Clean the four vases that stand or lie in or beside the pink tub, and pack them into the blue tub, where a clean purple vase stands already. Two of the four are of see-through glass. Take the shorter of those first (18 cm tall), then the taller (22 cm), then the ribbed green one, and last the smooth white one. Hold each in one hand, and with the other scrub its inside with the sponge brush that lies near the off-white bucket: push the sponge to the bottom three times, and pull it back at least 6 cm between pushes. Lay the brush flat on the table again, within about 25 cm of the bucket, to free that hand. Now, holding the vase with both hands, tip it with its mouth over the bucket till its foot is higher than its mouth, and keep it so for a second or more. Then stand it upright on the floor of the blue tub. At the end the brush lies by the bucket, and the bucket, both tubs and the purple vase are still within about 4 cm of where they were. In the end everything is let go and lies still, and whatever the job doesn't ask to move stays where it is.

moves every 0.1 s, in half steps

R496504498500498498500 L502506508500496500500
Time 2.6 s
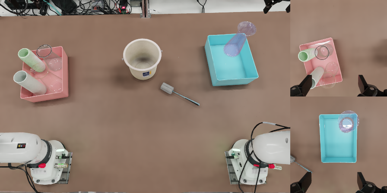C569 R630646394498600497600502506086e629591277 L377641400497600504600503494086e367592281

R494508496 L504512518498494502500
R486518490502492494500 L508530540496482504500
R480524486504488490500 L512544562496472506500
R480522486506488490500 L512540566496474508500
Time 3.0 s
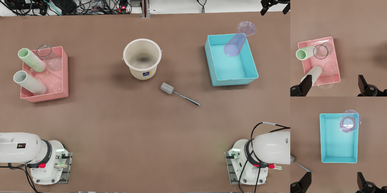C569 R628649394499600497600502508086e629591277 L378646403496600501600504501086e367593285

R478528476506482486500 L512544578496470512500
R476530466508478484500 L512546584496464516500
R480526464508480484500 L510536574498466516500
R474536456508478482500 L512540572498464518500
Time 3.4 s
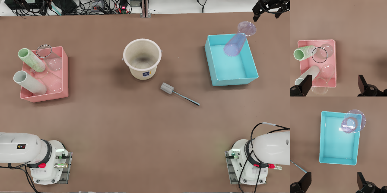C569 R623654392504600498599496516086e628591274 L379655412491600498598509517086e368597297

R470542452508474482500 L510544570498460520500
R474538456506476484500 L506536560498466520500
R470546450506476486500 L508542562500464522500
R468550448506476486500 L506550564500462526500
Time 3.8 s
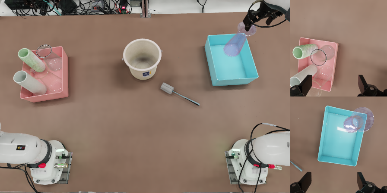C569 R617662387510599500596490526086e628590268 L381663420483598494593518533086e371603308

R476542454506480488500 L504540554500466522500
R472546452506478488462 L504548554502466524500
R470548450506478490462 L502552554504462528500
R476540456506480490462 L500540546506468526500
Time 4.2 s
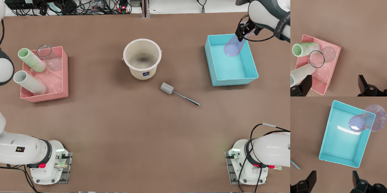C569 R611670382514599501593487534063e627590264 L382673426475596490584527548086e374611317

R472544452504480492478 L502546542506468528500
R470548450504478492493 L500548540508466532500
R476538456504482492500 L498538534508470528500
R474544454504480492500 L498542530510470532500
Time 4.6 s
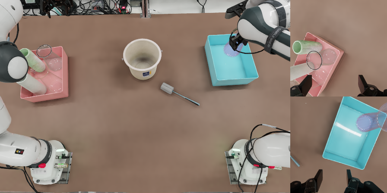C569 R605679376515599502590485542048e627590261 L383682430465593488572535560086e379618324

R472546452506480494500 L496546528512468534500
R478538458506482494500 L494536522510472530500
R476542454504482496500 L494540518512472532500
R472546452504480496500 L492542514514472536500
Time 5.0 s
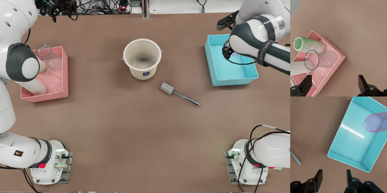C569 R600687371516599502586485549048e627590259 L383690432454588486558542570086e383624328

R478538460504484496500 L492532510514476532500
R472542456504482498500 L494534504516476536500
R470546452504482498500 L492534500518474538500
R474538458504484498500 L490526498516478534500
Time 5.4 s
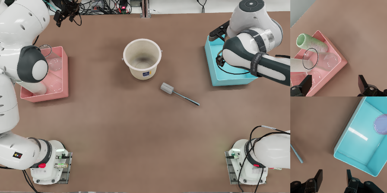C569 R595695366517599502583485554048e627590258 L383697431445582485544544578086e387628330

R472542454504482500500 L488530492516478536500
R468546452504482502500 L484534486518478540500
R474536458504484502500 L484524486516482536500
R470542454502484504500 L484528480518482538500
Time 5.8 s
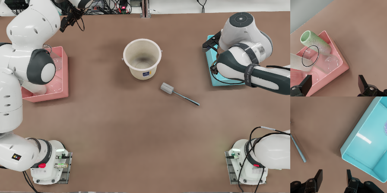C569 R589704360517599503578485561048e627590258 L382705430433573484527544585086e392633331

R466548452502482506500 L482526476520482540500
R470540458502484506500 L480518478518484536500
R464546454500484508500 L480520472520486538500
R460552452498482508500 L478520468522486542500
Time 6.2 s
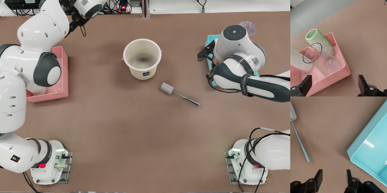C569 R585712355515599505573486567048e627590258 L381711426424563483513540591086e396635330

R464544458498484508500 L480512472520488538500
R460554456496484510500 L480514468520490540500
R456562456496482512500 L480512466522490542500
R460554462496484512500 L480508472520492538500
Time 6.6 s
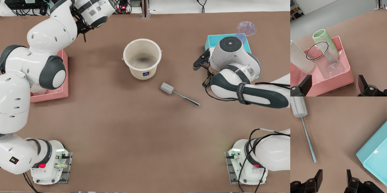C569 R580720349511599505568489573048e626590259 L379716421416551483501533594086e400637329

R460562460496484512500 L480508468522492540500
R458566458494482514500 L478508466526492542500
R462556464496484512500 L480502472522494538500
R462562464496484512500 L478504468524496540500
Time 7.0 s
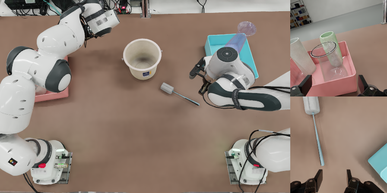C569 R576729344506600504562493578048e624590263 L377720416409538483492524597086e404640329

R464562466496486512500 L478502468524498540500
R466558468496486512500 L478500470522498538500
R472554472496488510500 L476500468520500536500
R476546476496490508500 L476498468520500534500
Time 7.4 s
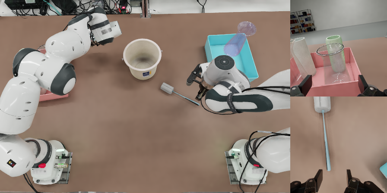C569 R572737340501600502557497582048e622591268 L375723411405526484487513598086e407643328

R480538482498494506500 L476496472518502532500
R482532484498494506500 L478492474516502528500
R486522488498496506500 L484488484512504522500
R488516490 L484484490510504518500
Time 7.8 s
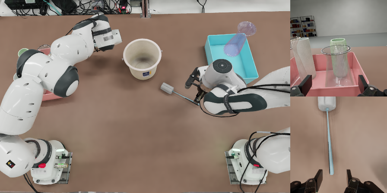C569 R570742338500600501556499583048e619591273 L372725407403517484485506599086e409644327

R490512492 L484482492508504516500
R490512492 L482484492508502514500
R490512492 L480486490508502514500
R490514492 L480486490508504514500
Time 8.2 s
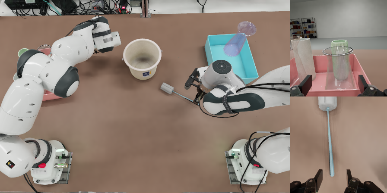C569 R570743338499600501555500583048e619592274 L370725405402514484485504599086e410644327

R492510492 L484484492508504514500
R492508494 L490484496506504512500
R492504494 L494482500504504510500
R492502494 L496482502504506508500
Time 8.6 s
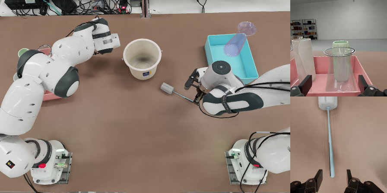C569 R570744338499600501555500583048e618592275 L369726404402512484484502599086e410644327

R492500494 L498482504504506508500
R492500494 L498482504504504508500
R494500494 L496482502504504508500
R496500494 L496482502504504508500
R496500496 L496482502504504508500
R496500496 L496482502504504508500
R496500496 L496482502504504508500
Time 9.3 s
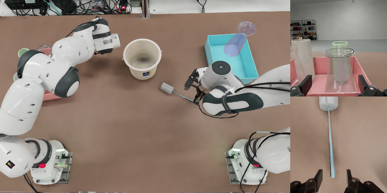C569 R569744338499600501555500583048e618592275 L369725405402511485485502599086e410644326

R496500496 L498486502504504506500
R496500496 L500490500
R496500494 L500494498
R498500496 L498496498
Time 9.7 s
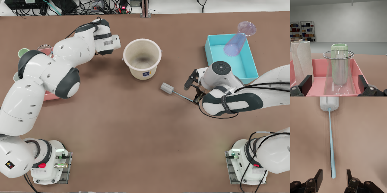C569 R569745337498600501555500583048e618592275 L369724405401509486486500599086e411644326

L498496500
L496496500
L498496500
L498496500
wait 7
R498504498502498500500 L490498500
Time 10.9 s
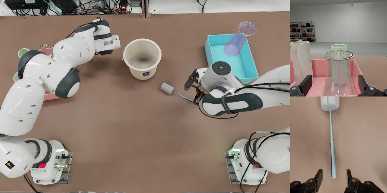C569 R569745337498600501555500583048e618592275 L369723405401508487487500599086e411644326

R498510496 L480498500
R496524492500496500500 L460500500
R496536492500494500500 L442504502
R496550494 L424510498
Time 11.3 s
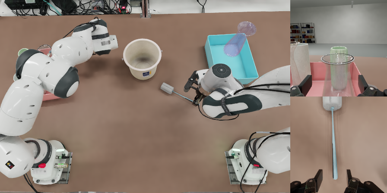C569 R568747336497600502554500584048e617592277 L364723405401507487487500599086e410642326

R496558498 L418514496
R498556502 L428514494
R498550504 L438512494
R500542508 L452508494
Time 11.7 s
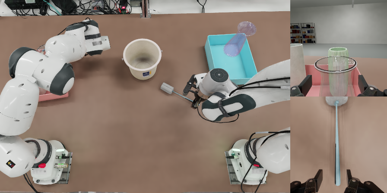C569 R568753334496600501552501586048e614594283 L353724404401507486486500599086e407639327

R502534512 L462508496
R502526516 L468506498
R500522516 L472508500
R498518514 L480506502
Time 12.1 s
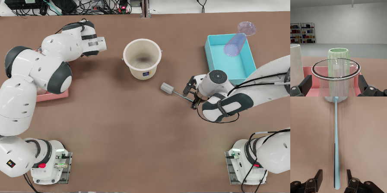C569 R568757334496600501552501586048e612596287 L348724402401507486486500599086e405637326

R498516514 L482506504
R498518512 L482506504
R498518512 L478508504
R498520510 L476508504
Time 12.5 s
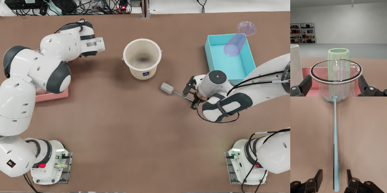C569 R568758335496600501552501586048e611596289 L346724402401507486486500599086e404636326

R498518510 L482508506
R498514510 L488506506
R498512512 L494504508
R498508512 L496504508
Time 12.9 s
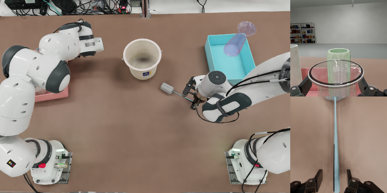C569 R568759334496600501552501586048e610597290 L344724402401507486486500599086e404636327

R498508512 L496504508
R500508510 L496504508
R500508510 L496506508
R500508510 L496504506
